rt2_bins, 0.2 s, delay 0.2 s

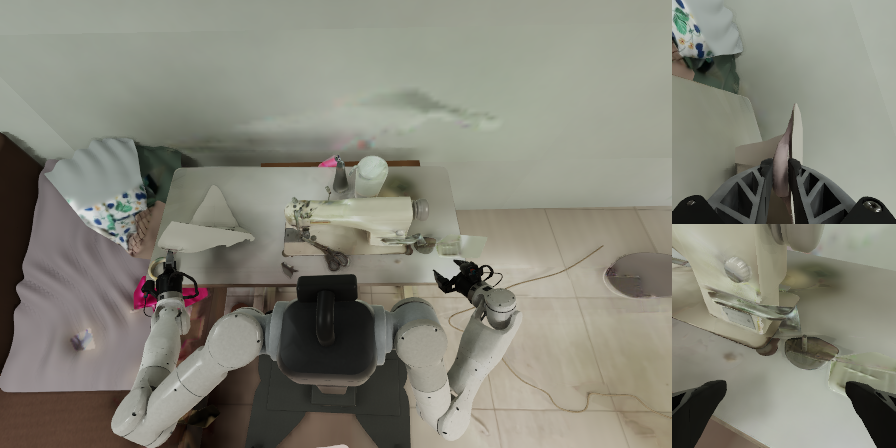R 260 -391 130, 75 35 -57, 42 -91 -1, 82. L 333 546 141, 97 22 -5, 11 -30 95, 9. Camera -167 -18 1246, 48 -1 -88, -2 -100 -1

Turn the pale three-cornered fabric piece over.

0 128 128 128 128 128 128 0 111 113 113 107 119 131 255
